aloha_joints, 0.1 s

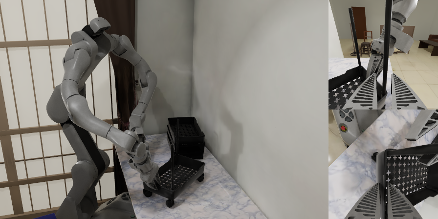R joints -27 -52 -41 -69 -75 61 11, 437 -233 102, 13 49 -86, 22 83 51, 18. L joints 15 33 110 -93 -42 -19 28, 350 -192 182, 51 -79 -34, -83 -55 3, 39. Camera 972 -1612 1061, -32 88 -34, 94 34 0
[0.259, 0.581, 1.926, -1.624, -0.731, -0.339, 0.492, 0.32, -0.463, -0.906, -0.707, -1.201, -1.312, 1.071, 0.190, 0.15]

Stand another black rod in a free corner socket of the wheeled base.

[0.259, 0.581, 1.926, -1.624, -0.731, -0.339, 0.492, 0.33, -0.463, -0.906, -0.707, -1.201, -1.312, 1.071, 0.190, 0.12]
